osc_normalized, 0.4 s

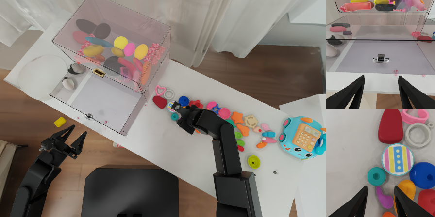R 464 -267 32, 26 42 -87, 86 -50 1, 42. L 391 138 85, 86 -41 -31, -44 -90 0, 53. Camera 339 -188 686, 24 0 -97, 2 -100 1

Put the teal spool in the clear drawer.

[0.011, 0.015, -0.052, 0.000, 0.000, 0.000, 0.17, 0.000, 0.000, 0.000, 0.000, 0.000, 0.000, -0.10]
